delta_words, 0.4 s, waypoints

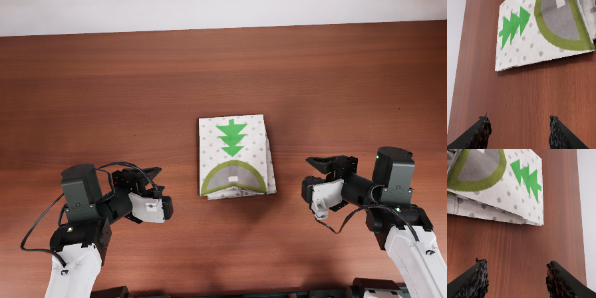R 179 773 261, -63 54 55, -3 -73 68, 39. L -155 779 242, 57 55 61, 4 72 -69, 40. Camera 895, -1 93 37, 100 1 0

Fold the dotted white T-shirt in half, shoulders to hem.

R up 3 away 1 tipaway 0 open 1 L up 7 away 2 tipaway 1 open 1
